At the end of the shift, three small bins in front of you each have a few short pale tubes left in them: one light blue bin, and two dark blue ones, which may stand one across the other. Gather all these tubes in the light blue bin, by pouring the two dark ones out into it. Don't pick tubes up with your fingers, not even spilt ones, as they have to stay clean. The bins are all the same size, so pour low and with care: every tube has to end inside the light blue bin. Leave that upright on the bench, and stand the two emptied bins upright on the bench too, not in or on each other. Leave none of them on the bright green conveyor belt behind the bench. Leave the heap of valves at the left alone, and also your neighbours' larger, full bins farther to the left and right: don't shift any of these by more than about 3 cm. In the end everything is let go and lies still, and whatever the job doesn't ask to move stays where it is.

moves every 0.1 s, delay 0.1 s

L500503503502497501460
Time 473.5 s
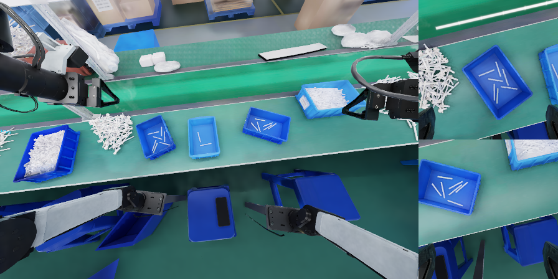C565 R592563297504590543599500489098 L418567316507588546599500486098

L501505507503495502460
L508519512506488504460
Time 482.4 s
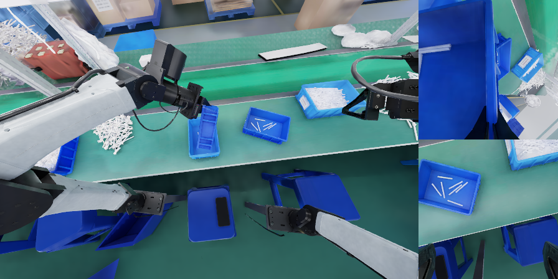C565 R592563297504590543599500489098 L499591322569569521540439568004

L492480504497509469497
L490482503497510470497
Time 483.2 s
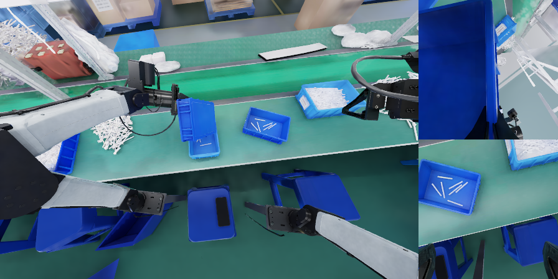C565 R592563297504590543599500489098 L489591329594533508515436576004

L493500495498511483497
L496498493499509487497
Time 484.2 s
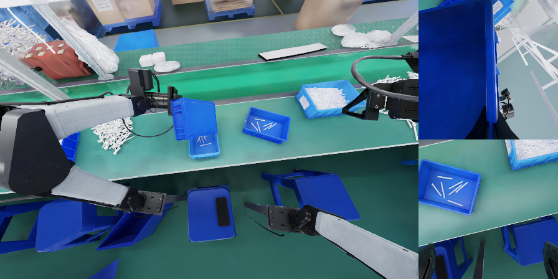C565 R592563297504590543599500489098 L487592329599517499511437577004

L500499498
hold
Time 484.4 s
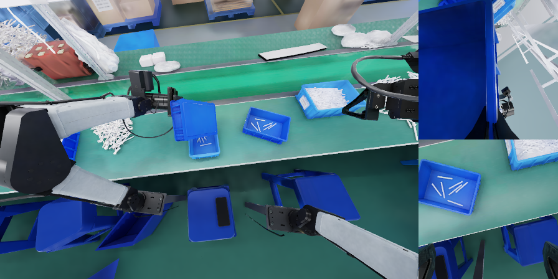C565 R592563297504590543599500489098 L487592328599515498512437577004

hold
hold
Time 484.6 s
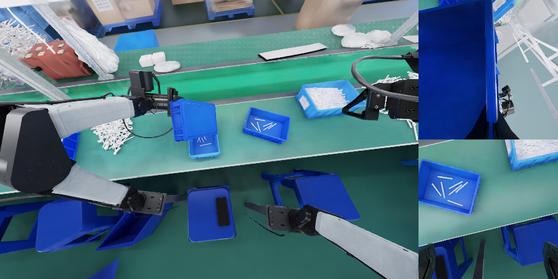C565 R592563297504590543599500489098 L487592328599515497512438577004

hold
L499501501500497504497
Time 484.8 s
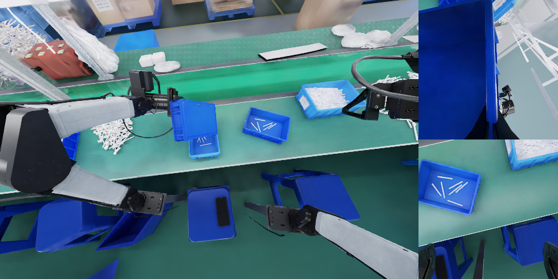C565 R592563297504590543599500489098 L487592328599515497512437577004

L498502501500495507497
L496495499505492514497
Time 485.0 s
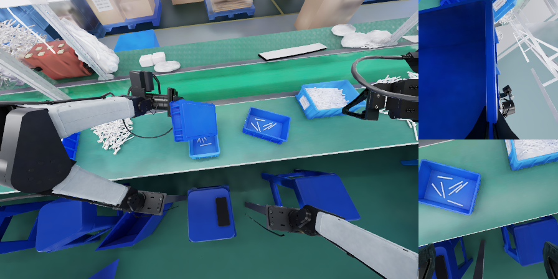C565 R592563297504590543599500489098 L486593328599516497512438578004

L495485497510490520497
L493475492516490526497
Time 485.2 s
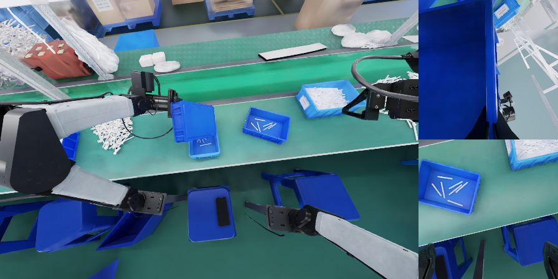C565 R592563297504590543599500489098 L486594328598522500513439578004

L491472487519490530497
L487481485519491535497
